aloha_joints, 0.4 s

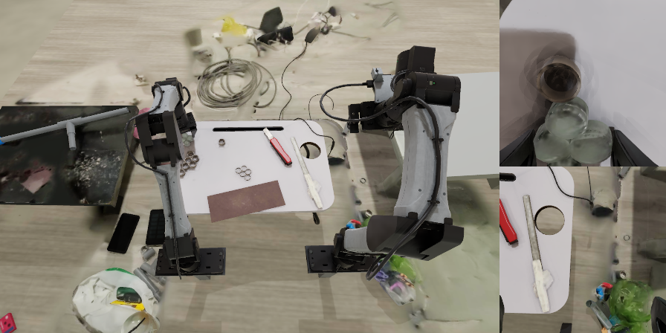R joints -12 77 98 -84 -6 -12, 278 -270 311, 47 0 -88, 2 -100 1, 98. L joints 8 141 121 -71 0 -13, 470 292 19, -1 -1 -100, 36 -93 0, 49. Camera -158 33 848, 50 1 -86, -2 -100 -2
[0.135, 2.467, 2.114, -1.232, 0.002, -0.230, 0.50, -0.208, 1.349, 1.717, -1.460, -0.100, -0.209, 1.00]

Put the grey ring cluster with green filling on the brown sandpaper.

[0.135, 2.460, 2.115, -1.227, 0.003, -0.237, 0.06, -0.208, 1.349, 1.717, -1.460, -0.100, -0.209, 1.00]
